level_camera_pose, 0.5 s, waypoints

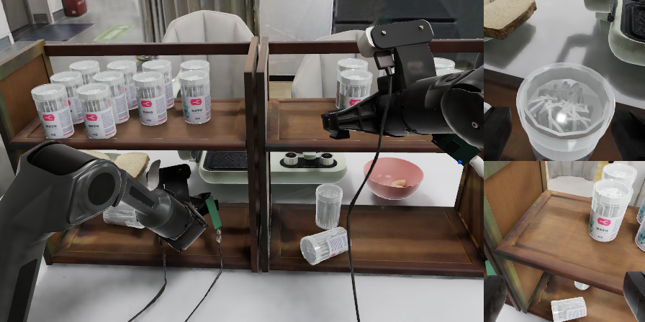R 154 249 542, -25 44 86, 96 -1 28, 83. L -154 541 762, -20 42 89, 98 1 22, 68. Camera 604, -2 50 86, 100 3 0
R538562386475544586596499528083 L461635441480542589598501522068

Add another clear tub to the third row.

R538562386475544586596499528084 L462636441481543589598500521041
